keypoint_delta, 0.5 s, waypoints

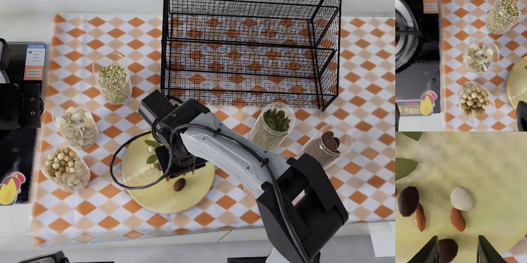R 24 816 239, 1 100 -2, 93 0 37, 34. L -273 579 268, 0 90 44, 100 -2 3, 98. Camera 878, 7 93 37, 100 -7 0

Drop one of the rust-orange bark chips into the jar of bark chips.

R499524502502500503494501500 L500500500
